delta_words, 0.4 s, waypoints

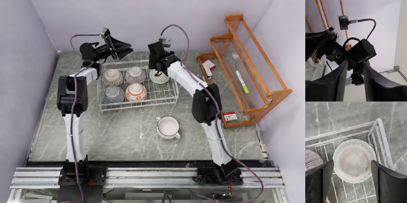R 75 831 732, 7 62 78, 99 1 -10, 69. L -83 682 704, 91 -21 36, -17 -97 -14, 29. Camera 967, 3 85 52, 100 -4 0

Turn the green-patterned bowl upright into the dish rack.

R right 1 down 16 away 1 tipnear 1 ccw 1 L right 0
